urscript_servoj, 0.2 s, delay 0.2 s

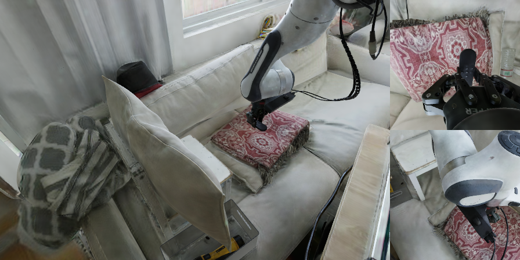R joints -6 55 -11 -110 24 162 -21, 531 -190 241, -3 -1 -100, 26 97 -2, 37. Camera 253 535 925, 49 -52 -69, -77 -64 -6
servoj([-0.1062, 0.9544, -0.1939, -1.9217, 0.4137, 2.8243, -0.3635])
rq_move(150)

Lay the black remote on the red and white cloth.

servoj([-0.2110, 1.0712, -0.1943, -1.7596, 0.3842, 2.8051, -0.4254])
rq_move(254)
